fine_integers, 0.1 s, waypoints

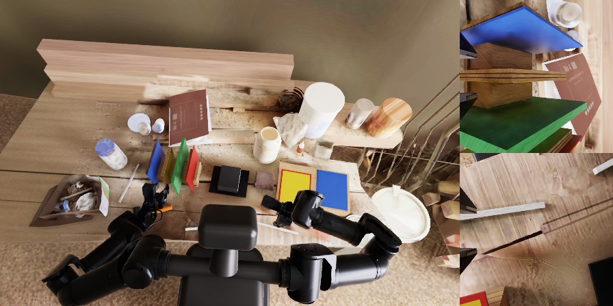R 266 -225 75, 10 18 -98, 94 -34 3, 39. L 379 330 87, 88 -5 -47, -6 -100 0, 39. Camera -81 -14 1292, 49 2 -87, 7 -100 1
26575,-22470,7458,-24888,-17464,-2817,3857,37944,32967,8678,26685,-765,15969,3908

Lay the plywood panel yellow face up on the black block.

24325,-21826,5858,-23372,-19376,-1546,3784,38543,33009,8478,26655,-588,16050,3964
